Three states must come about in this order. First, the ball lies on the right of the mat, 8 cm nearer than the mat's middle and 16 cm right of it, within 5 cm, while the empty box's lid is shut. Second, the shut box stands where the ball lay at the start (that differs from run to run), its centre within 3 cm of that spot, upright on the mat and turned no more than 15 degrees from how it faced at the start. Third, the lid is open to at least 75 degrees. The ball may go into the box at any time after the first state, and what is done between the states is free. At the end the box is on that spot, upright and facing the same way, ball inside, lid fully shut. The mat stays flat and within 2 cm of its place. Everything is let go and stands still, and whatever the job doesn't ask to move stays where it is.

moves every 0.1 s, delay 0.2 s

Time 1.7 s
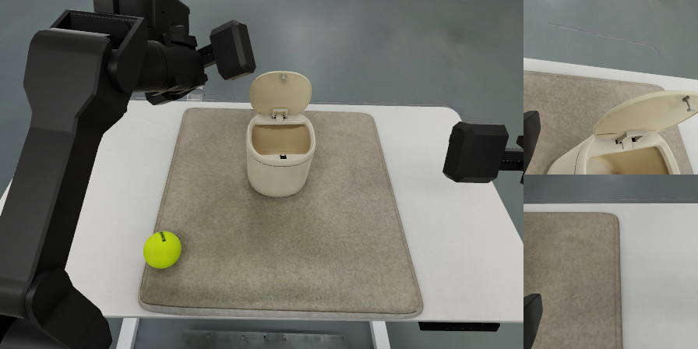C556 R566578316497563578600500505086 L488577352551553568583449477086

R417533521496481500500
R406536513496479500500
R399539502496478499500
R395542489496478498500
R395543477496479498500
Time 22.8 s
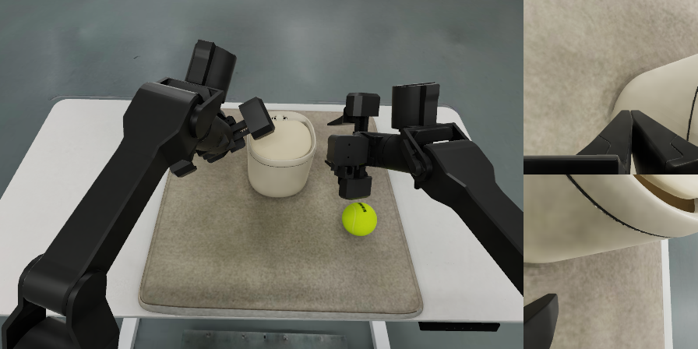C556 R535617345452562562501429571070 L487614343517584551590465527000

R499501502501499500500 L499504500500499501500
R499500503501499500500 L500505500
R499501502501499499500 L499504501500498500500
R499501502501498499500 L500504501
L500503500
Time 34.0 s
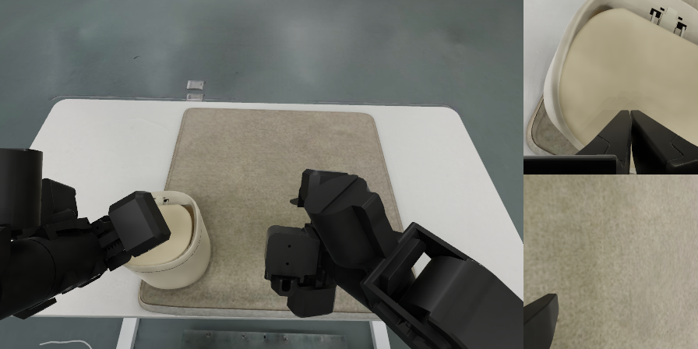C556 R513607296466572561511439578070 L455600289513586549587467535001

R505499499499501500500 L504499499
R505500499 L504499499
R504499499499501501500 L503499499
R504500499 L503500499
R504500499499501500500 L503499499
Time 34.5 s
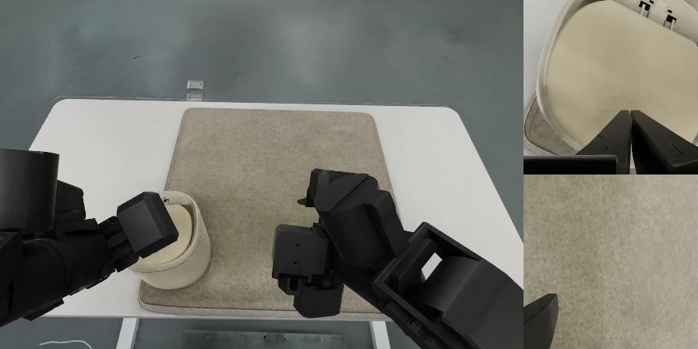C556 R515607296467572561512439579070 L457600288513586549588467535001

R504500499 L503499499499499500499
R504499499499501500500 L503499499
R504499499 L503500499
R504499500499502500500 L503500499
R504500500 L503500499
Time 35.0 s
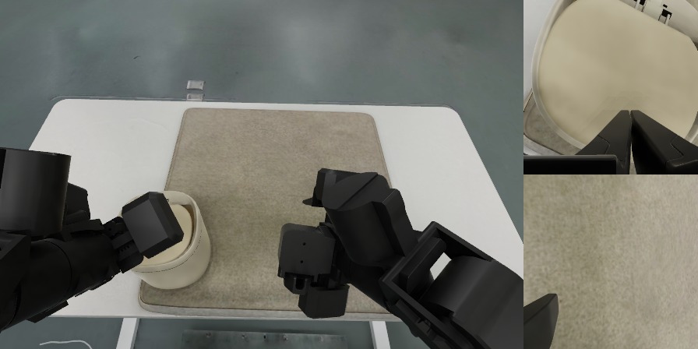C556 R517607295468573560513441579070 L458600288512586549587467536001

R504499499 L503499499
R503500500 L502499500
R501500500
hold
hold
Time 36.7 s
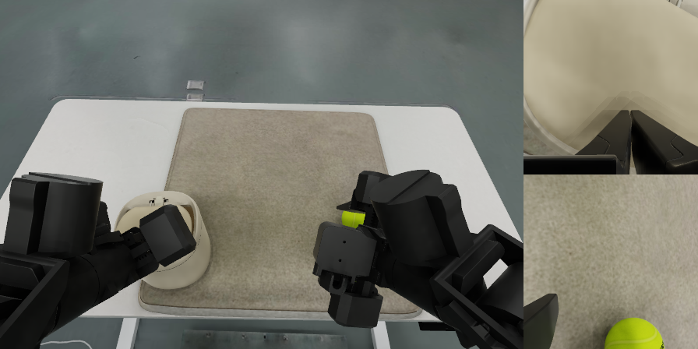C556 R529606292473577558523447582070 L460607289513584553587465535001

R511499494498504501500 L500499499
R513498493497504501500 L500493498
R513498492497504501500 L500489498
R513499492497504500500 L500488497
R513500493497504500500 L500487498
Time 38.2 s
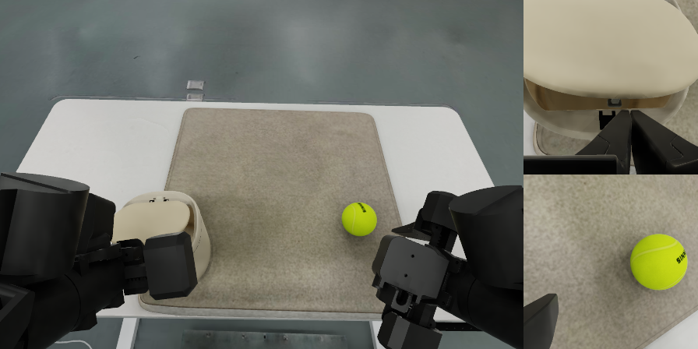C556 R546604282481583552539458582070 L463598283513583555599485500000

R509500492497504500500 L503492493505515511499
R509500491498503501500 L503492492505515511499
R509500491498503501500 L503492492505515510499
R509500491498504501500 L502496496506525518540
R508499491498504501500 L501499499507535527540
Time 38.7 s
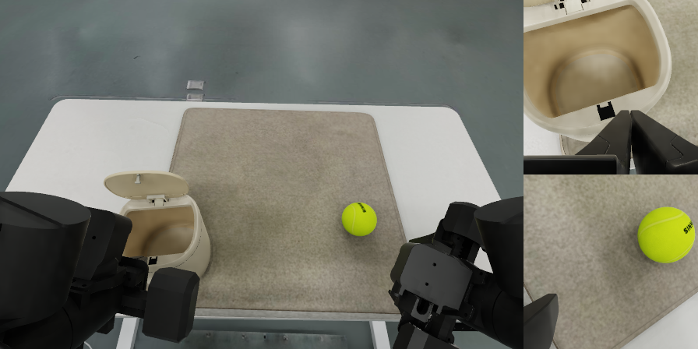C556 R551604277483585550545462581070 L465594279513580558595507469004

R508499491498503501500 L500500500507540531540
R507500492498503500500 L500500499506539530540
R505500495 L500500500504524519538
R504499495499502500500 L500500500504522517527
R505499494499503501500 L500500500504525519505
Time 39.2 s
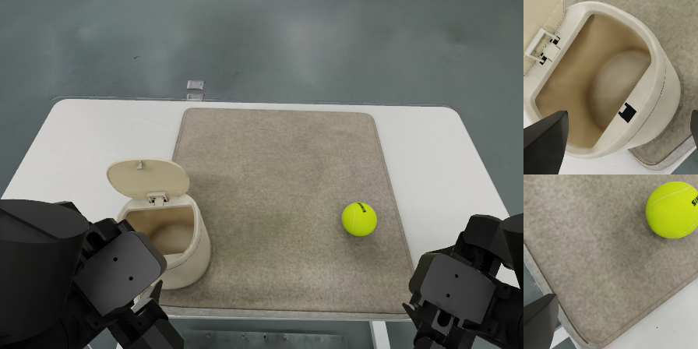C556 R554604274485587548549465580070 L466595278513580559552545428084

R505500494 L500500500504526520500
R505500495499502501500 L501500500504524518500
R504500495498502501500 L501500500504522516500
R503500495 L500500500504521516500
R503500495499502500500 L500501499503518514500
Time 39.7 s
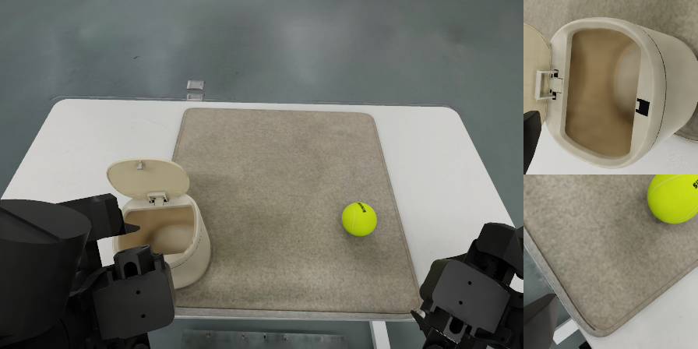C556 R556604271486587547553467578070 L465595277513579559507559420086

R503501496 L500500500503516513500
R503500496 L500500500503515512500
R503500497499501501500 L500500499503515511500
R503500497 L500500499502514510500
R502499497499501500500 L500500500502514510500
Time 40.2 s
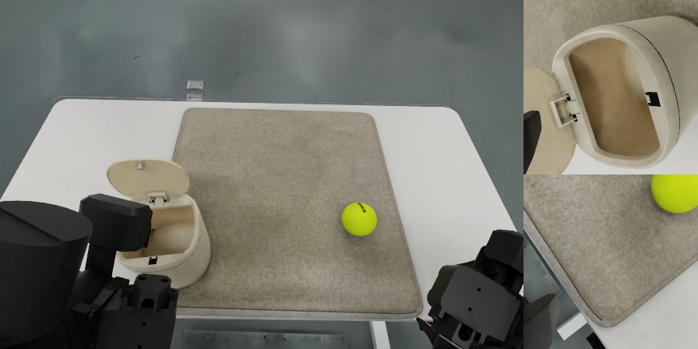C556 R558604269486588546555468577070 L465596277513579560469561427086

R501499497 L500500500502512509500
R502500497500502500500 L500501500502512510500
R502500497 L500500500502513510500
R502500496499501501500 L500500500502513510500
R503500496 L500500500503513511500
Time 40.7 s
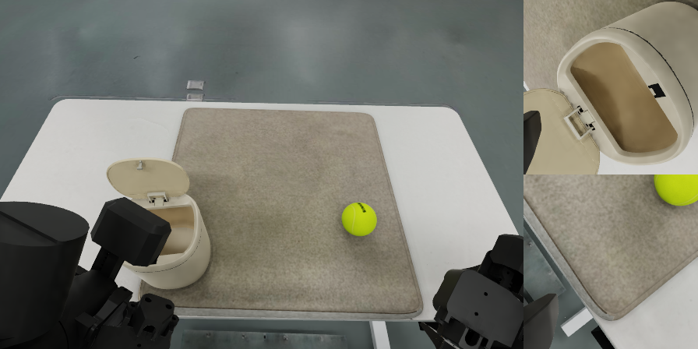C556 R558604267487588545556469577070 L464596277513579560444556439086

R503500496499502500500 L501500500503514511500
R502500497 L500500500502514510500
R501500498 L500500500501508506500
L500500500500503502500
hold
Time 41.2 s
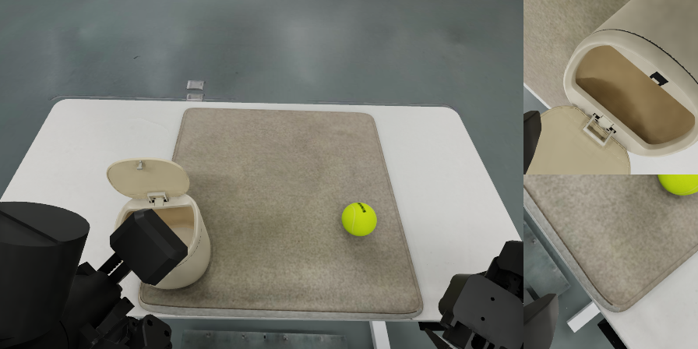C556 R559604266487589544558471576070 L464596277514579560426548454086

hold
hold
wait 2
L503500503500501500500
L513499511500507502500
L526500521500514504500
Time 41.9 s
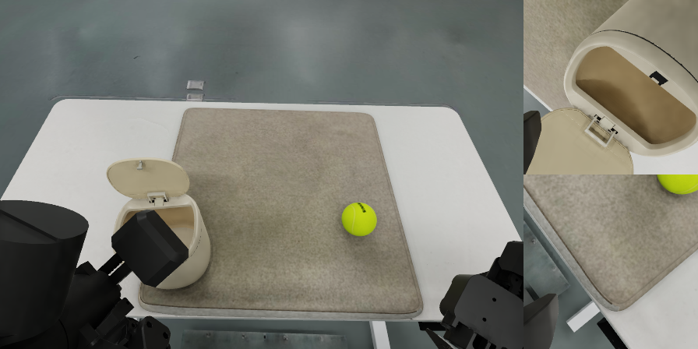C556 R559604266487589544558471576070 L465596277514579559425548454086

L539502531501521506500
L552506538501526508500
L563510541502531509500
L572516539503534509500
L579523536504536509500
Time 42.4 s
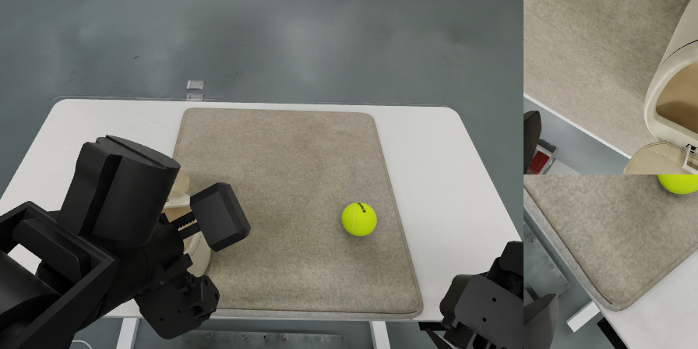C556 R559604266487589544558471576070 L485598292526581553409539485086

L583530530504536509500
L582534522505535508500
L577537515505533507500
L570537508505529505500
L558534502504524504500
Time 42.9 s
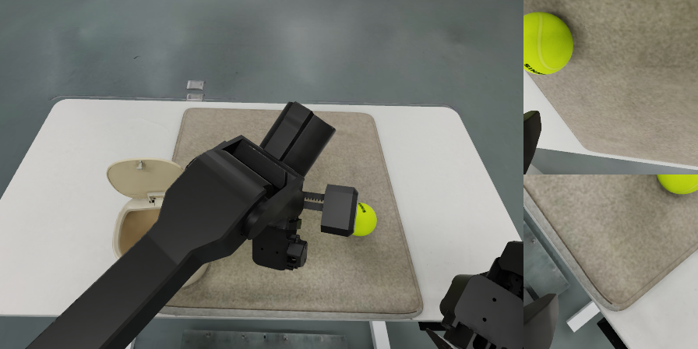C556 R559604266487589544558471576070 L527616307544583535416524548086

L544527499503518503500
L526517499502511502500
L510507499501505500500
hold
hold
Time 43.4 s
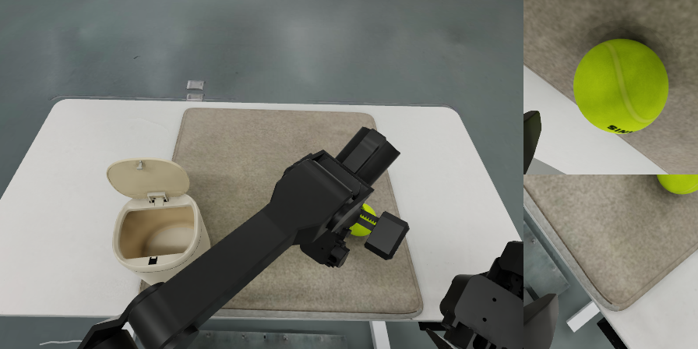C556 R559604266487589544558471576070 L542626307548583528428519567086

hold
hold
L503505502
L506510504
L508513504
L508513504
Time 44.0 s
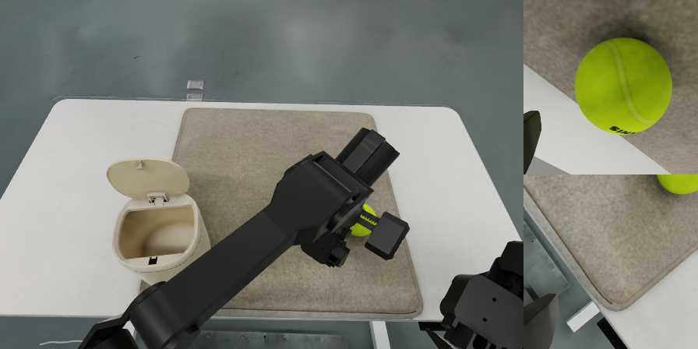C556 R559604266487589544558471576070 L544628308548583528428520567086

L506508503
L505509503
L507510504
L508513504
L508513505
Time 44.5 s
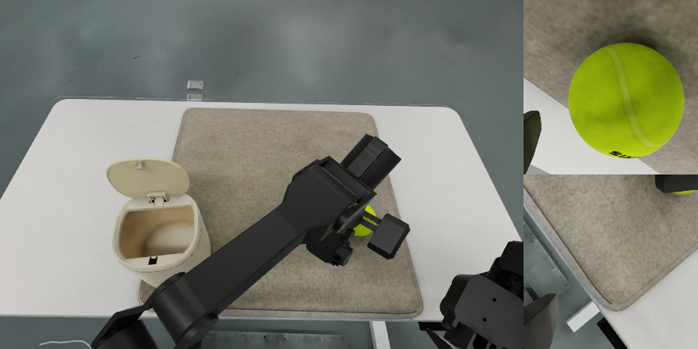C556 R559604266487589544558470576070 L547633309549583527429520567086

L505509503
L504507502
L504506502
L503505502500500500466
L501502500500500501466
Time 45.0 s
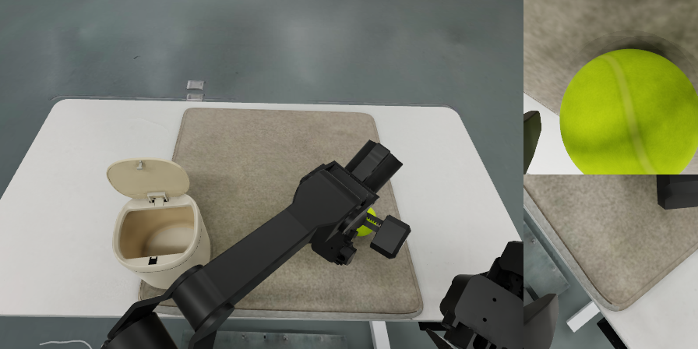C556 R559604266487589544558470576070 L549637311549583527428520567086

L500500499500500500480
L501500500500500500491
L500501500500500500491
L501500500500500500491
L500494500
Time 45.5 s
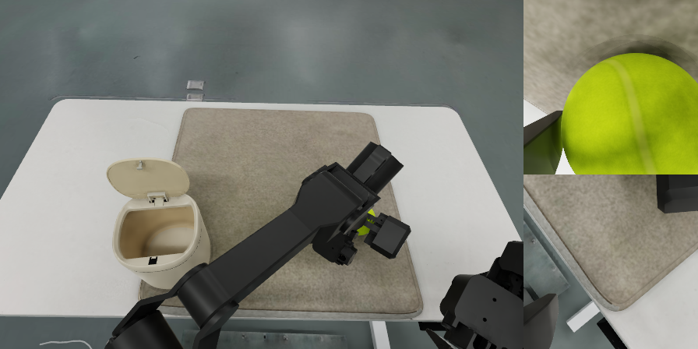C556 R559604266487589544558470576070 L550638311548583527428519567061

L500488500
L500484500
L500484500
L500484500
L500485500
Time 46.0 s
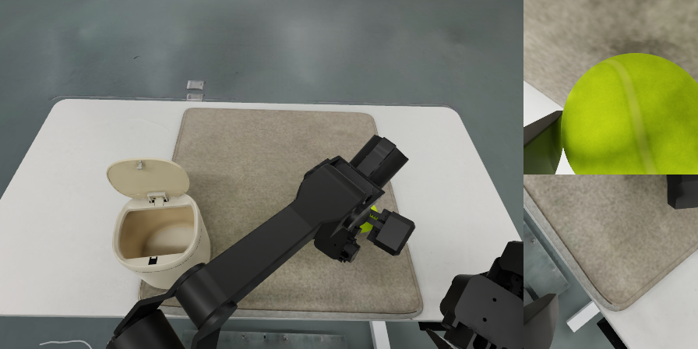C556 R559604266487589544558470576070 L550632311548583527428519567061

L500487501
L500486500
L500486500
L501485500
L500485501
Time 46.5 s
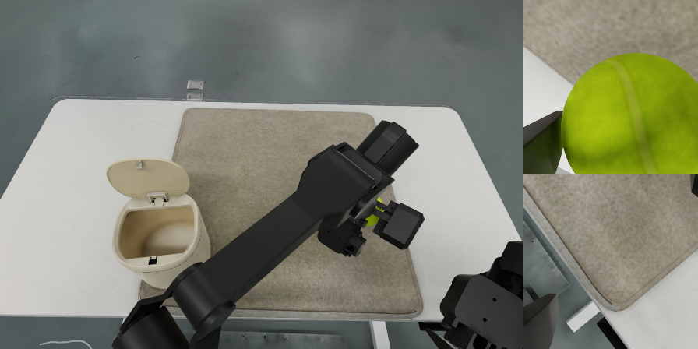C556 R559604266487589544558470576070 L550625311548583527428519567061

L500485500
L500484500
L500487500
L500493500
hold
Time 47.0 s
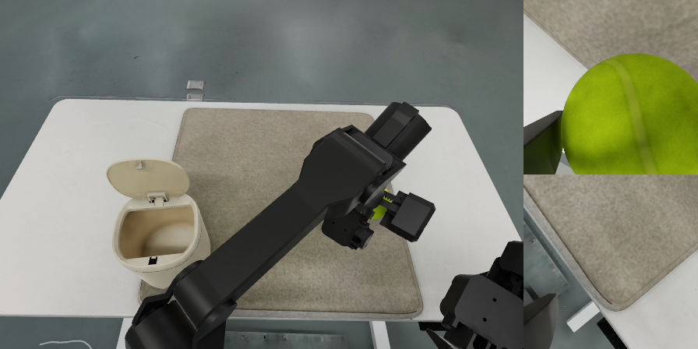C556 R559604266487589544558470576070 L550618311548583527428519567061

hold
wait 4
L495497501500499500490
L480491504500495500490
L460480506500490500490
L441472506500486501490
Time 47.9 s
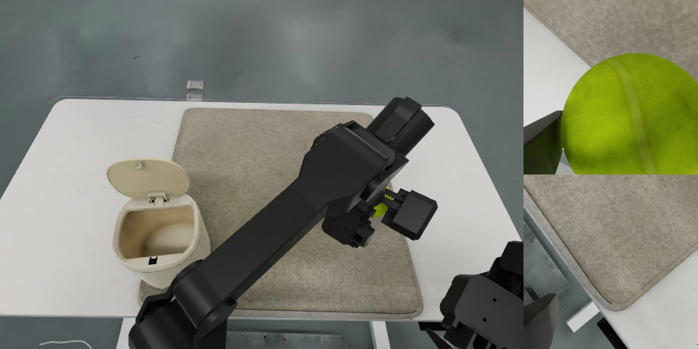C556 R559604266487589544558470576070 L545615312547583529426520564061

L426467502501483501490
L415467494501480501490
L407469485500477501490
L405473476500476500490
L409479468501476500490
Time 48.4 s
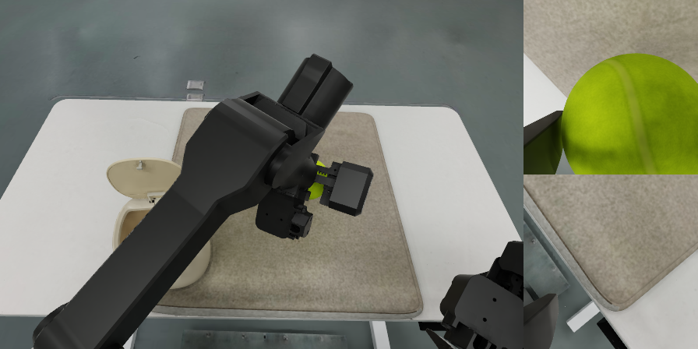C556 R559604266487589544558470576070 L510600310535584542410518540061

L416486461501477501490
L426493457500479501490
L438498457500481500490
L452502462500484500490
L466503471501488501490
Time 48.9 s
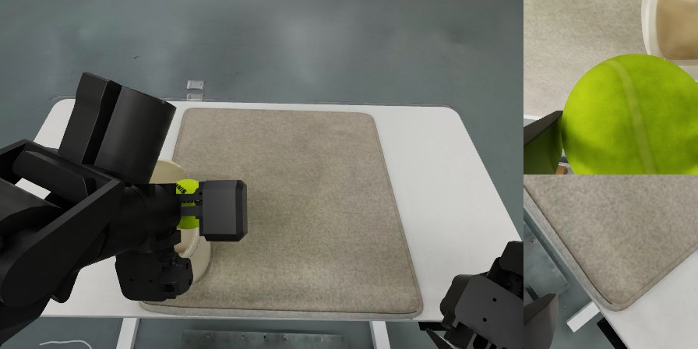C556 R559604266487589544558470576070 L468593289514583554401517501061

L480503482500493501490
L493501492
L498500498
hold
hold
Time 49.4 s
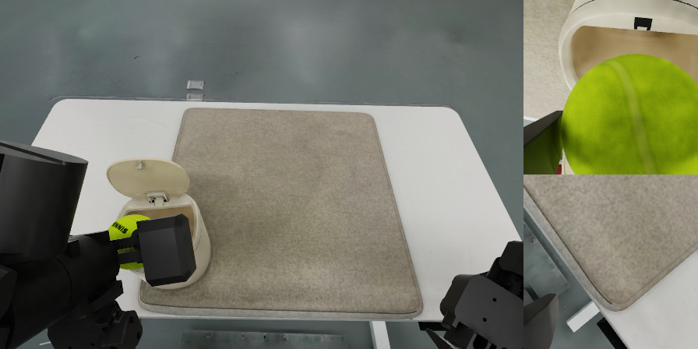C556 R559604266487589544558470576070 L461593283509583555402516492061

hold
L500504505499500501490
L500507510496500502490
L499509512495500502490
L499508512495501502490
L498510510495501502490
L499511510495501502490
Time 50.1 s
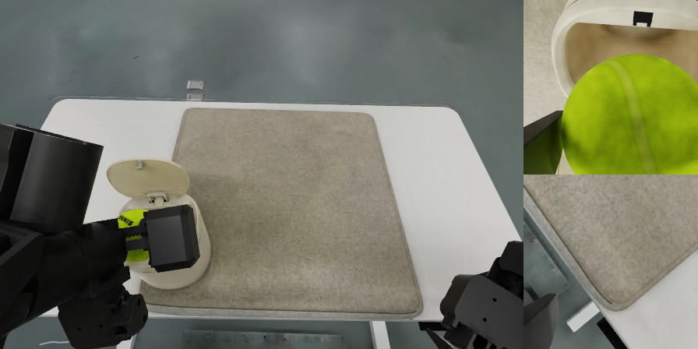C556 R559604266487589544558470576070 L460597287507587550401513491061

L499512510495500502490
L499511510495500502490
L499511510494500502490
L499510510495501502490
L499511506495501501490
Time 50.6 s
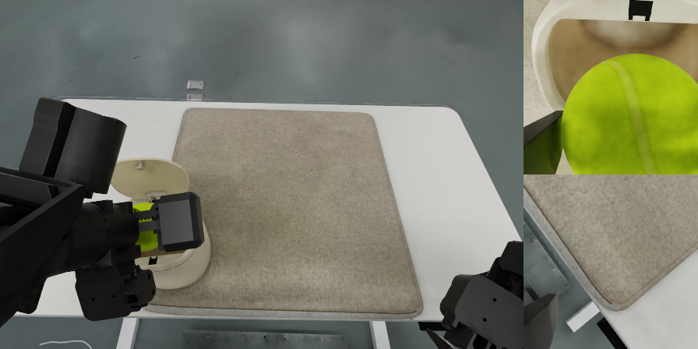C556 R559604266487589544558470576070 L460602292504591542401509491061

L499514504494501501490
L500515503494500501490
L500516503494500502490
L500516503493500502490
L499512502495500501490
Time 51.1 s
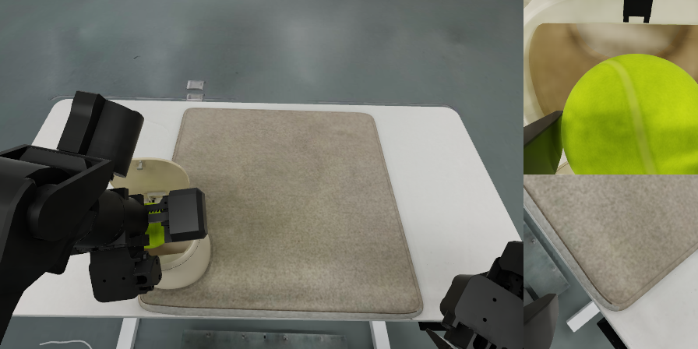C556 R559604266487589544558470576070 L460608294503594533401506491061

L499511501495500501490
L500513500494501501490
L500515500494501501490
L500516500493500501490
L500516500493500501490
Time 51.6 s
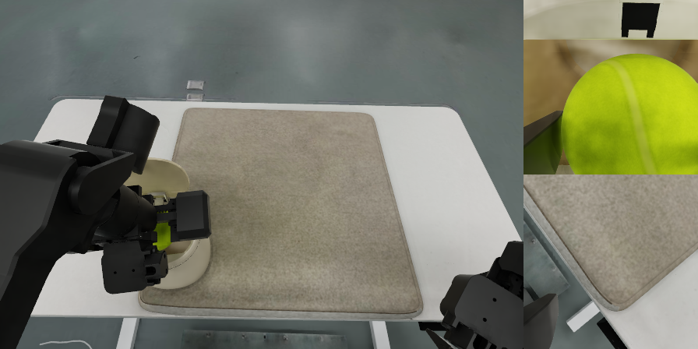C556 R559604266487589544558470576070 L459615294500597523400502491061

L499516500494500501490
L499513500495500501490
L500512501497500501490
L500513501
L500513501
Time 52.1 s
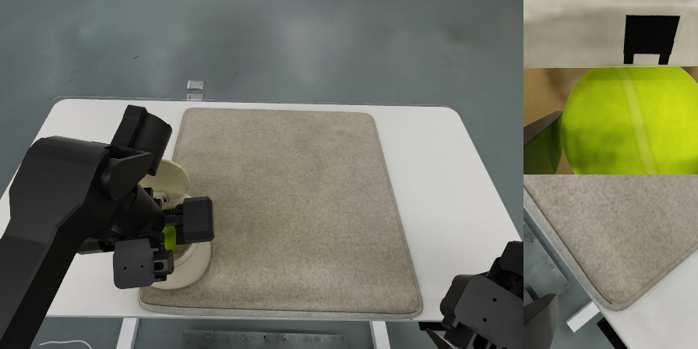C556 R559604266487589544558470576070 L459621294499599515400500491061

L500509501
L500506500
L500503500
hold
L500500500500500500514
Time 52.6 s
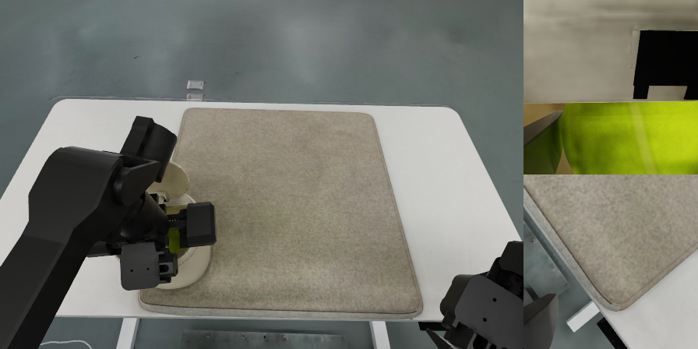C556 R559604266487589544558470576070 L459626294499599514400500491061

L500500500500500500506
hold
hold
hold
hold
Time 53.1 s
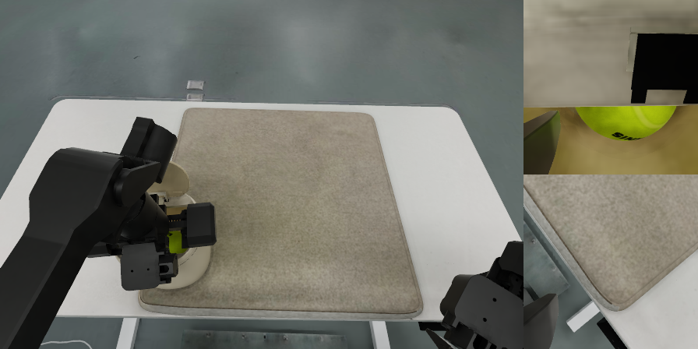C556 R559604266487589544558470576070 L459626294499599514400500491066

hold
hold
hold
L500494500501500500500
L500488500502500500500
L500484500504500499500
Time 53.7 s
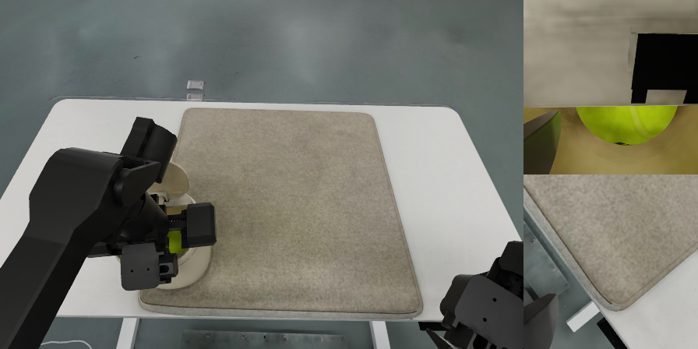C556 R559604266487589544558470576070 L459625294499599515400500491066

L500485500504500499500
L500485500504500499500
L500485500503500499500
L500485499503500499500
L500486499504500499500
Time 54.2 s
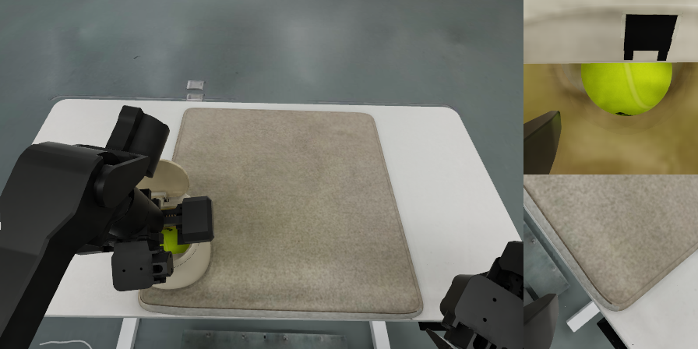C556 R559604266487589544558470576070 L459617294500598521400502492066

L500485499506500499500
L500485500507499499500
L500484500507499499500
L500485500506499499500
L501485500506500499500
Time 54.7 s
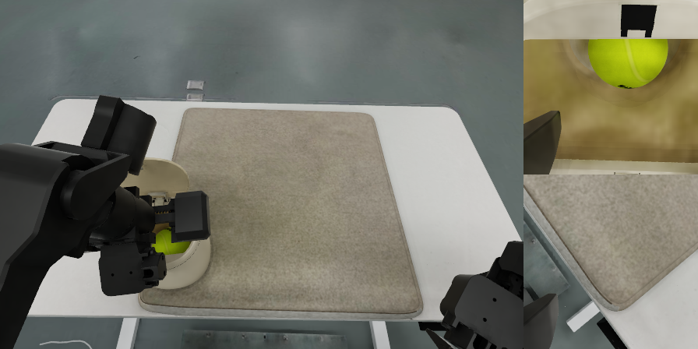C556 R559604266487589544558470576070 L459610294502595530401505491066

L500489499505500499500
L499488500505501499460
L499487501506502499460
L500484502508502498460
L500490501505501499469
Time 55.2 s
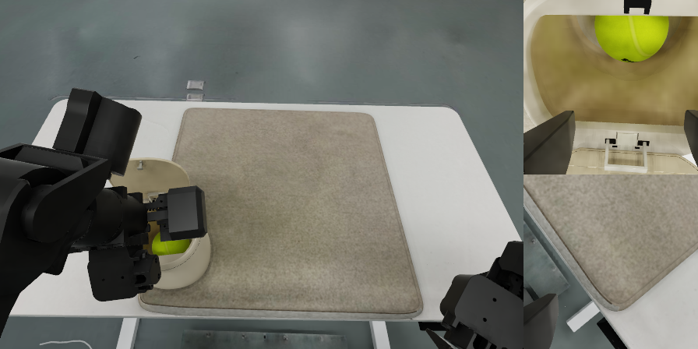C556 R559604266487589544558470576070 L459604294504592539401507493031

L500489501505501499491
L500487501506502498500
L500485501507503498500
L500490501505502499500
L499489502504501499499
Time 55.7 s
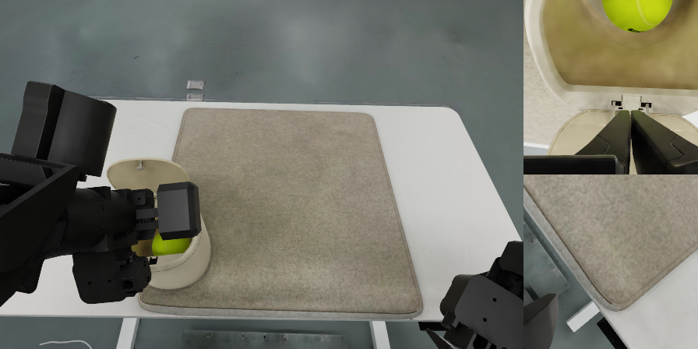C556 R559604266487589544558470576070 L459598295508587548401511497001

L499487503505501499499
L498485504505501499499
L499485503505502499499
L498485503505502499499
L498486504505502499499
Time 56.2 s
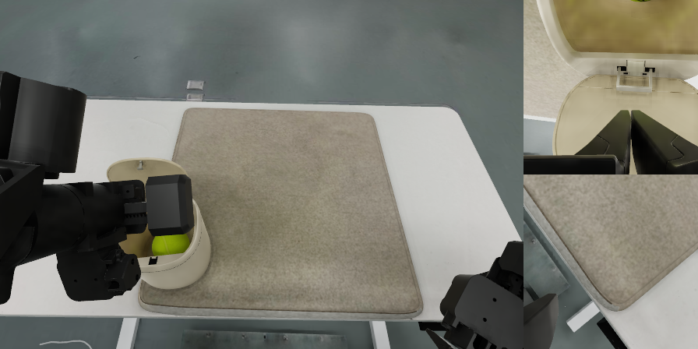C556 R559604266487589544558470576070 L459591296510583555401512500001

L498488503504501499499
L497489505503501499499
L496489508
L495489509502501500499
L495489508
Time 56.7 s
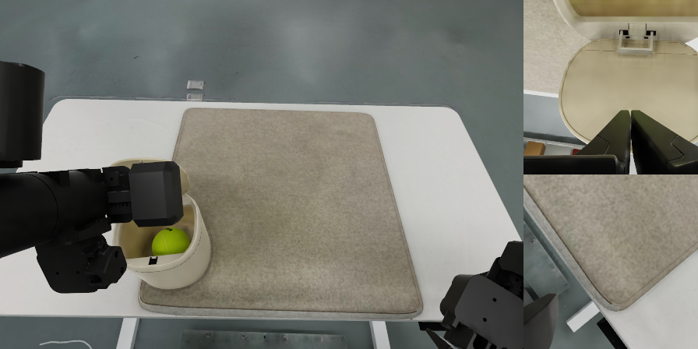C556 R559604266487589544558470576070 L457585299513579560401514503001

L495489509502501499499
L496488509502501499499
L496490508502501499499
L498495504
hold
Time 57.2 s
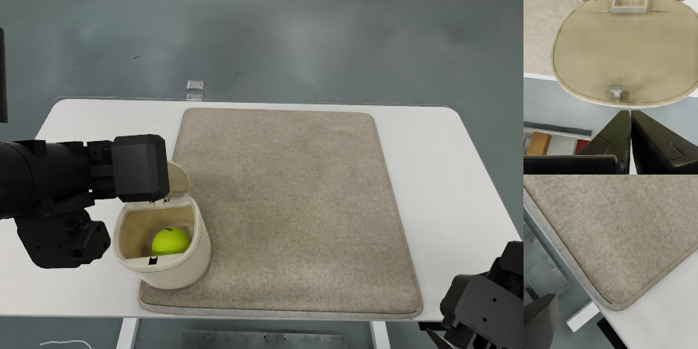C556 R559604266487589544558470576070 L455580303514577563401515505001

hold
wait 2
L499501506
L499502512499500500499
L499503515
L500502516499500501499
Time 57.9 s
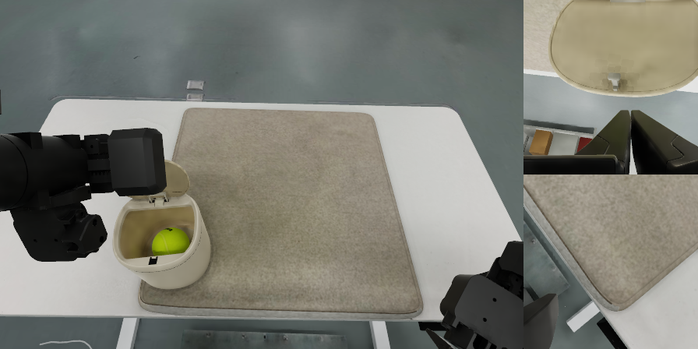C556 R559604266487589544558470576070 L455580306515577562401515505001

L499502515
L499502515499500500499
L499503511
L500506510497500500499
L501510509496500501499
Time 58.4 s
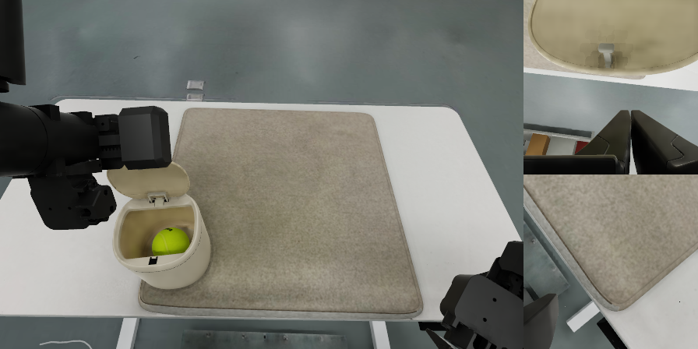C556 R559604266487589544558470576070 L455581313514578561401515505001

L502512509496500501499
L502512509496500500499
L501512510496500500499
L501512510496500500499
L501508506
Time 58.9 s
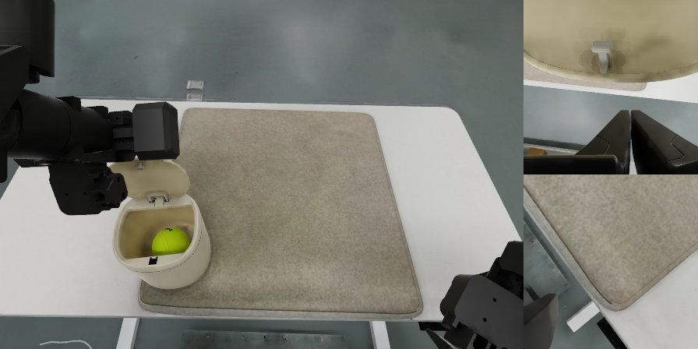C556 R559604266487589544558470576070 L455587318514582555401514504001

L501503496
L501502488499500500499
L501502485
L501502485
L501502485
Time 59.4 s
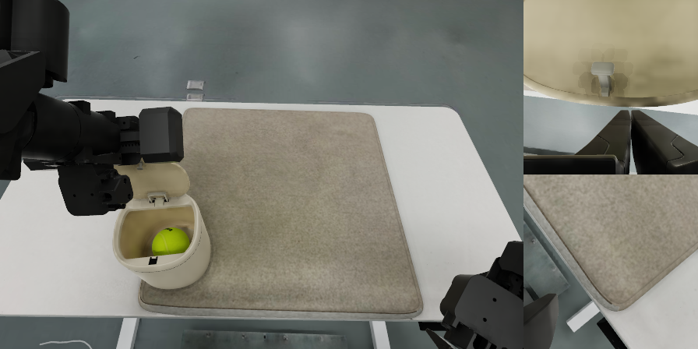C556 R559604266487589544558470576070 L456589314514583553401514504001

L501502489
L501504489
L501505487
L501506486
L501505486
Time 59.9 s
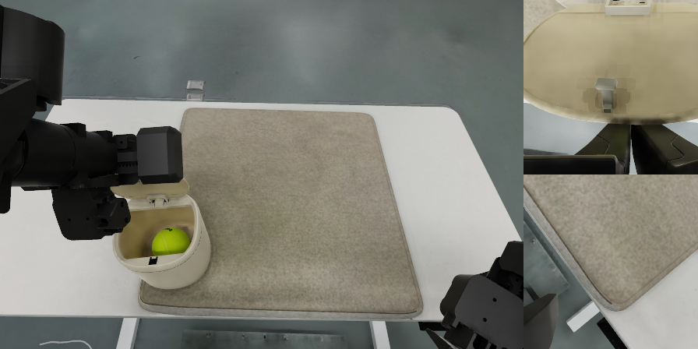C556 R559604266487589544558470576070 L456590309514583553401514504001

L501506486
L501506486
L500505487
L500507488
L501509489
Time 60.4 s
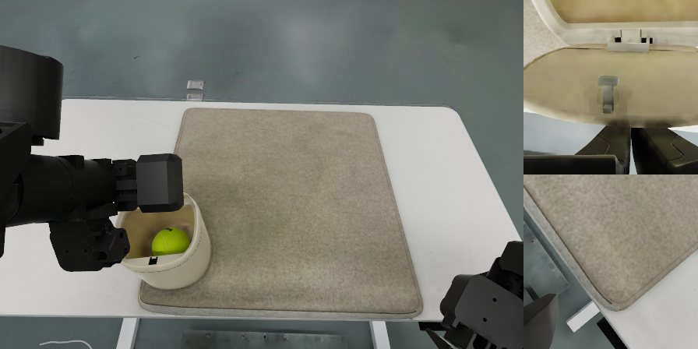C556 R559604266487589544558470576070 L457593302514583553401514504001

L501510489
L501510488
L501510488
L501510489
L501508491
